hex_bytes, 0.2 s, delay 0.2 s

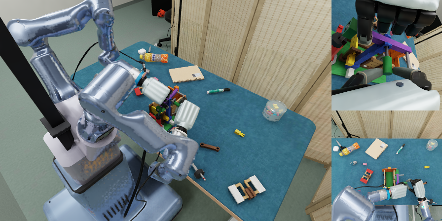R 58 609 594, -28 44 85, 48 -71 52, 15, tips -6 78 131, -4 118 139, -12 86 85, -30 85 81, -49 91 78. L -15 614 602, 28 93 22, 74 -7 -67, 13, tips -8 76 132, -6 115 139, 5 86 86, 23 87 81, 41 93 79. Camera 780, 0 73 68, 100 0 0

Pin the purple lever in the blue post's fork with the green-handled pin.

805801803800800800FFF8008008008008008008008008008008008008008008007ED8087FD7F77FE805FFF800800800800800800800800800800800800800800800
